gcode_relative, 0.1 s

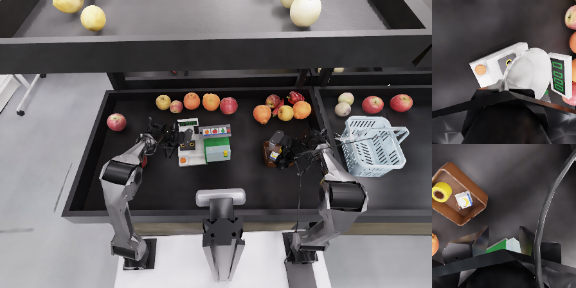R 321 -260 206, 20 26 -94, -78 62 1, 43. L 444 171 163, 35 -13 -93, 90 -23 38, 4. Camera -160 -4 1084, 54 0 -84, -3 -100 -2

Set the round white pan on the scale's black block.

T1 G91 G1 X0.0 Y0.0 Z0.0 A0.0 B0.0 C0.0 S43.9
T2 G91 G1 X-0.3 Y-0.7 Z-3.2 A0.0 B-0.1 C-0.4 S0.0
